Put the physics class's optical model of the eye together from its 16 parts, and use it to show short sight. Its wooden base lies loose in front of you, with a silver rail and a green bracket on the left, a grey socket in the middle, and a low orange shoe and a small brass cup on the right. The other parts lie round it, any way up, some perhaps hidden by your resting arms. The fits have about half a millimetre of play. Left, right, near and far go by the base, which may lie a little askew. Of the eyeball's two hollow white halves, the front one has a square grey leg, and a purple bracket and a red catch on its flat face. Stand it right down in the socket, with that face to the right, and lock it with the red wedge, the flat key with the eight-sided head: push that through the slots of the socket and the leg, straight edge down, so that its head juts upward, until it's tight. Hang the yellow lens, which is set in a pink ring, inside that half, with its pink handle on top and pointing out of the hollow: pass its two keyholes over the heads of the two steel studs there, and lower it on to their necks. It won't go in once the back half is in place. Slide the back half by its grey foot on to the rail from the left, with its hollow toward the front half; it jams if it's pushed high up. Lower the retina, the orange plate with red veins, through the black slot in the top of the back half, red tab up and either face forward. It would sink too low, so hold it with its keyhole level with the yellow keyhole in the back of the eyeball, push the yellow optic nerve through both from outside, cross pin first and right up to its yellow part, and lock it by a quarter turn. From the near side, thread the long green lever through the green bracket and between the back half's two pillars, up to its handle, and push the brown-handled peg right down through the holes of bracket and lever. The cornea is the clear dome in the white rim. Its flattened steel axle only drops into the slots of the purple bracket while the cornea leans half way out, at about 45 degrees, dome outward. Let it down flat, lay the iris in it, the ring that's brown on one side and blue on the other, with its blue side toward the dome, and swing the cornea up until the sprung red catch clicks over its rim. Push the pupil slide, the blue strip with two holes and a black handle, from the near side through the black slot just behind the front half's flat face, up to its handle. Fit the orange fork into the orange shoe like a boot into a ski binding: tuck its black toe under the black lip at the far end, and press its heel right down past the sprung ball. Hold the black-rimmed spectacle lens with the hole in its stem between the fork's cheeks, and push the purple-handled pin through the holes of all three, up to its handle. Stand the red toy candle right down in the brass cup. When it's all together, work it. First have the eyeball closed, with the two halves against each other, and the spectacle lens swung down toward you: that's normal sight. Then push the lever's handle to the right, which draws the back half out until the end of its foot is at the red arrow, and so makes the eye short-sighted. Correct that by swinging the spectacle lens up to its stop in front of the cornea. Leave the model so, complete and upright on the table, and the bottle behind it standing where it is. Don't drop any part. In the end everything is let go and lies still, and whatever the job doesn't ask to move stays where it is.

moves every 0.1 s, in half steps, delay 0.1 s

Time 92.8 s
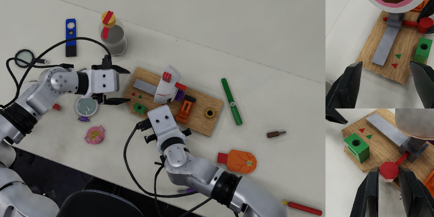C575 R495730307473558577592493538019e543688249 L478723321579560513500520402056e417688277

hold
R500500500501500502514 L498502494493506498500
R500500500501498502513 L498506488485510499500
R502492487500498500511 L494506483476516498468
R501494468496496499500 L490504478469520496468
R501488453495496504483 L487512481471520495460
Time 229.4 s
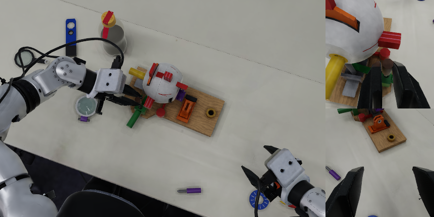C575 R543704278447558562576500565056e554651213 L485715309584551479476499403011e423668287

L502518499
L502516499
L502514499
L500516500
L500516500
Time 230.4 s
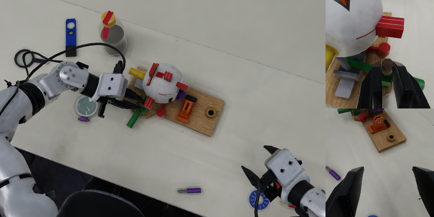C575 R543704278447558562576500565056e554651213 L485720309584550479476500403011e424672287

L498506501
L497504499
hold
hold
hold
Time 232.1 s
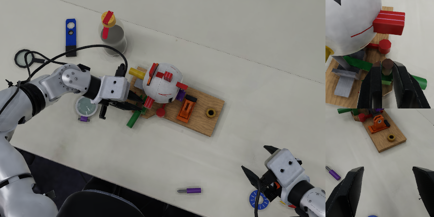C575 R543704278447558562576500565056e554651213 L485722309582554482477502403012e424671287

L502500499500502500511
L504494501
L504494499
L504496501
L504496501
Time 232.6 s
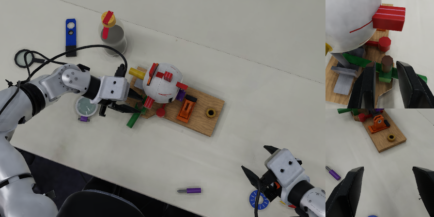C575 R543704278447558562576500565056e554651213 L485723309581555481476502403023e424671287

L491488503
L477482506
L462476507500494500500
L456474507499490498500
L460484499499478498500
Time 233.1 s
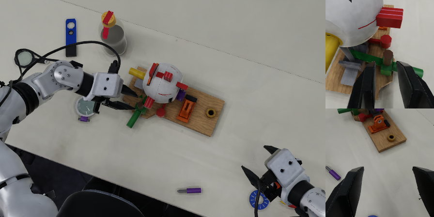C575 R543704278447558562576500565056e554651213 L479719311582555484479503402023e420669285

L468496492499468498500
L472508487497460499500
L474516480497460499500
L474520480496458499500
L474518480497458499500
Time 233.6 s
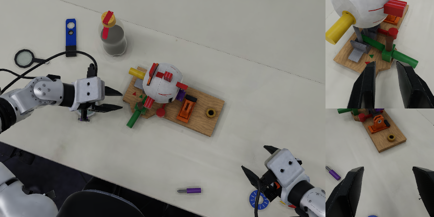C575 R543704278447558562576500565056e554651213 L472719310584552512512504401023e412665278

L474518480498456501510
L472516480498456501510
L471516478496458499511
L471518478496458499506
L471518478497458499510
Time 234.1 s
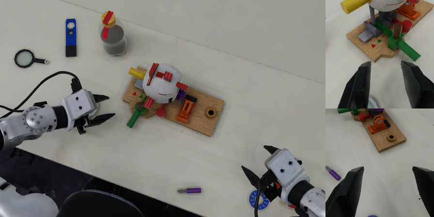C575 R543704278447558562576500566056e554651213 L466721308576552539544503410038e407664272

L471516478497456499507
L471514478497456499506
L471512478497456499500
L471514476497456499500
L469514477497456499500
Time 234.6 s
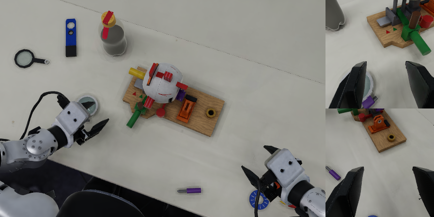C575 R543704278447558562576500566056e554651213 L460723306560551561570503429045e406665270

L472514476497458497500
L472512476497458497500
L472512476497458497500
L474512475497460497500
L482508479497472499500e499528496
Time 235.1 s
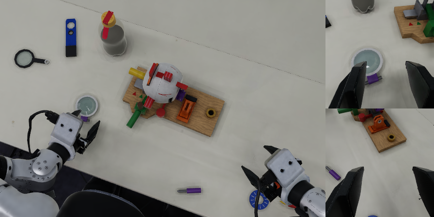C575 R543704278447558562576500566056e554651213 L454725303536550579591502458045e406671271

L484506480497478499500e498526494
L486502486499478498500
L488504485499478498500
L490506482497482497500
L488506483497482499500
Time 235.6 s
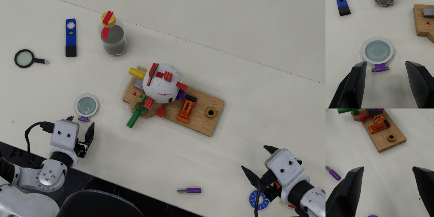C575 R543704278447558562576500566056e554651213 L451726302523550584596501473045e407675271

L487506481497482499500
L491506482497486499500
L495504485497492499500
L500504487
L502506487
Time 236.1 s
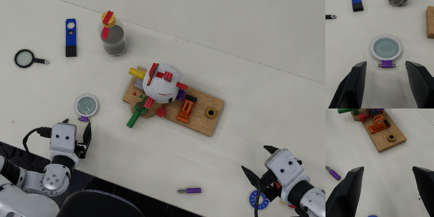C575 R543704278447558562576500566056e554651213 L449726301514549586599501483045e408678271

L501506485
L501506485
L500504489
L502502493
L501502496
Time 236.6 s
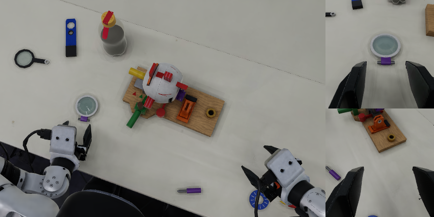C575 R543704278447558562576500566056e554651213 L449727300515550585598500483045e408679271

hold
hold
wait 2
L501514510496500501500
L505526520494498502500
L503528520494496502500
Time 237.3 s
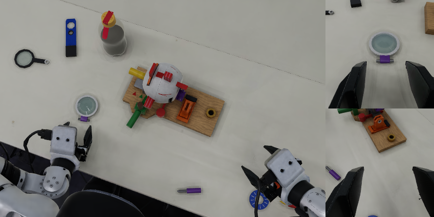C575 R543704278447558562576500566056e554651213 L450729300515552584598500482045e408679272

L501526521
L500520519
L500518519498498501500
L500514519
L500514517
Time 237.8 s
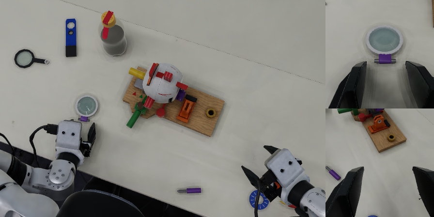C575 R543704278447558562576500566056e554651213 L450734303514554583599501483045e410682273

L502514516e501514496
L502512516e500514494
L501510515
L499510509501498502491
L497510503499498503491
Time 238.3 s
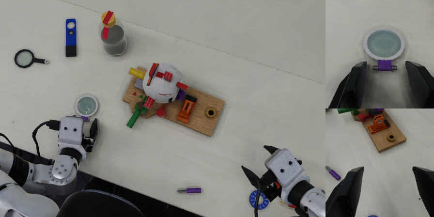C575 R543704278447558562576500566056e554651213 L451735306514552584599499484041e410683273

L496508499497498503494
L497510497
L497510497
L497508497
L497508497497500503462
L497508497497500503462
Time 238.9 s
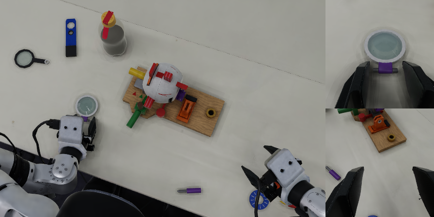C575 R543704278447558562576500566056e554651213 L451735306514552584599499484028e410684273

L497508497497500503473
L497510497497498503473
L497508497497498503473
L495508498
L497508497
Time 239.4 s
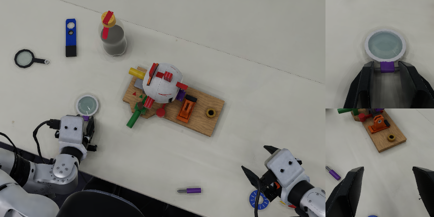C575 R543704278447558562576500566056e554651213 L451735306514552584599499484028e410683273

L497508497
L497508497
L497508497
L497508497
L497508497
L497508497
R496498501491500505500 L497492497
R492494501485500512500 L497478497
R487486505474502517500 L502460495503504503490
R483482506469504521500 L510446499511504502490
R483482506466506523500 L528440501525512506490
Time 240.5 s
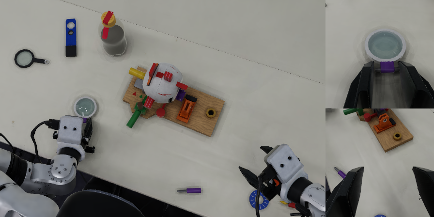C575 R540703278441562552575517564056e554651215 L451730305513553584598504482028e410682273

R482482504464506525500 L537444497533514510490
R484480503466504525505 L543448496541518513490
R484480503466504525505 L545448495543518514490e508534493
R485478505466506523508 L541448496543520514490e503536484
R483478506464506523506 L542444498545518514490
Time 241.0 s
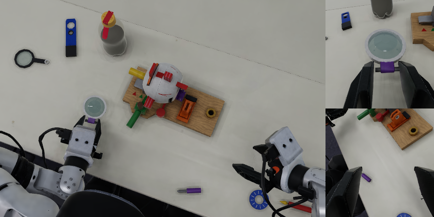C575 R537701278432563538571543556062e555652221 L458724302518536591594520473028e412686273

R483476506466506525506 L546438503549518512490
R482478504466506525500 L546442499546518511490
R483476506466506525500 L542442498547518513490
R481476507466504525500 L543442496545518514490
R477482508469504521500 L542446492543518513490
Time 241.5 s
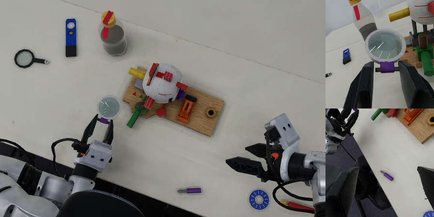C575 R532697278422558521562569538068e556653230 L468714300530508595585542469028e413693269

R475490507474506517500 L542446492543518513490
R469502509485504512500 L541448490543518513490e507520489
R465508510494504506500 L542450487543518513490e505520485
R474506509 L539446491544518512490
R483498506 L542440494546518511490
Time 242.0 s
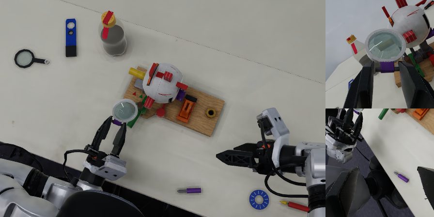C575 R527699279419556518559576529068e555654234 L475706298542488590576558472028e416697268

R491494505 L540448488543518514490
R495494504 L542456485541518513490e508510499
R495494504 L541466484541520513490e507510495
R495494504 L542472485543518513490
R497494503 L542478487544518512490
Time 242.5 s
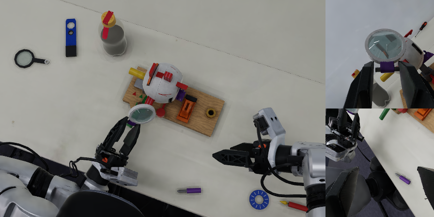C575 R526699279419555518558576529068e555654234 L485699295558469576563576482028e419698270

R497496503e503510501 L542488485543520513490
Re503510501 L541494484541520513490
L540496482541520513490
R505498502 L542496481541520513490
R504502499 L540496482541520515490e518500515
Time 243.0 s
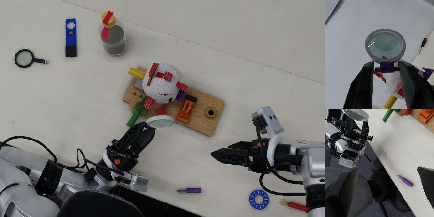C575 R526698280418555518558576530068e555655234 L493700293572459556551586498028e423698274

R504504499 L542496481541520513490e518498515
R501502497 L542494481541520513490
L543494483543522513490
L540496482541522515490
L542498481541522513490
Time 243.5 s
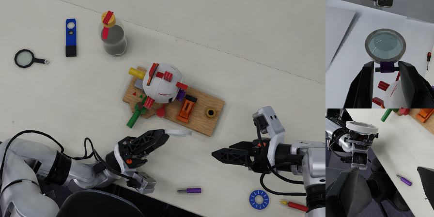C575 R526698280419555519558576529068e555655234 L501701290583456535542590515028e427697278

L542498481539520514490
L542498481541520513490
L538498482539518514490
L528496488529514509490
L522496490524512507490
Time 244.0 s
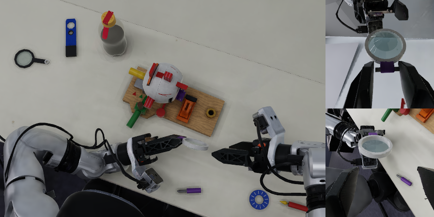C575 R526698279418555518558576529068e556655234 L509702286591460513534588532028e432694282

L523494492521512505490
L525492491523512505490
L521492493521510505490
L519492493518510504490
L519492493518510504490
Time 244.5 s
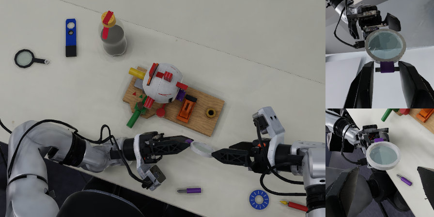C575 R526698279418555518558576529068e556655234 L512703285594465502531585541028e435692284

L521492493518510504490
L515490495513508502490
L510488499508504499490
L506488500506502498490
L506486500505502496490
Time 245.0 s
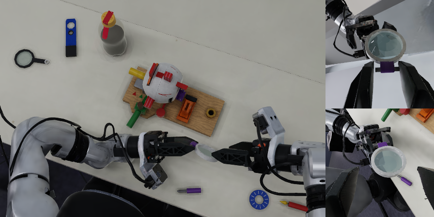C575 R526698279418555518558576529068e556655234 L514704284595468497530584546028e437691285

L506484500505502496490
L504484501505502496490
L504486501
L503492501
L501496502
